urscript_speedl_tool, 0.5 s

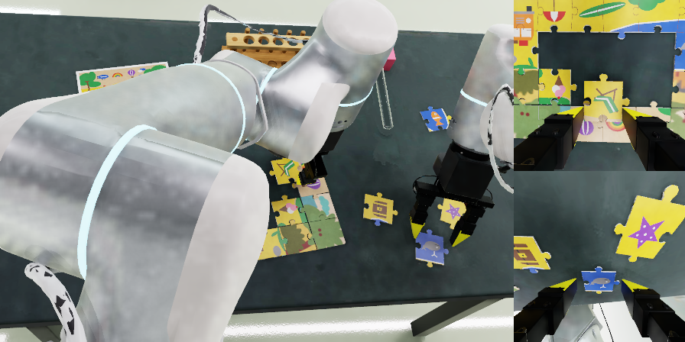R 453 824 360, -8 86 -50, 99 0 -16, 65. L 202 822 482, 0 100 0, -25 -1 97, 51. Camera 850, 13 86 49, 99 -15 0

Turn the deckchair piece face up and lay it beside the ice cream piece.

speedl(in_tool([0.000, 0.000, 0.000, 0.00, 0.00, 0.00]), a=5) # right
rq_move(58) # right
speedl(in_tool([0.031, -0.045, 0.023, 0.02, 0.00, 0.03]), a=5) # left
rq_move(122) # left
